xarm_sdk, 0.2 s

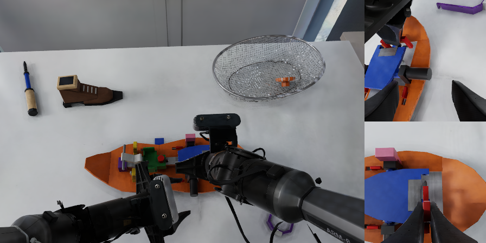R 358 -84 80, 50 1 -87, 2 -100 0, 6. L 288 -6 67, 42 -71 -57, -89 -21 -40, 60. Camera 83 -6 643, 56 -2 -83, -3 -100 0
right.set_servo_cartesian([357.8, -83.5, 79.8, -179.9, -30.0, 1.3])
right.set_gripper_position(55)
left.set_servo_cartesian([288.4, -6.5, 67.3, -144.6, -45.8, -103.9])
left.set_gripper_position(510)

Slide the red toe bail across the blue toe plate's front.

right.set_servo_cartesian([359.7, -83.1, 82.7, -179.7, -30.2, 0.9])
right.set_gripper_position(0)
left.set_servo_cartesian([288.5, -6.4, 67.3, -144.7, -45.8, -103.9])
left.set_gripper_position(512)
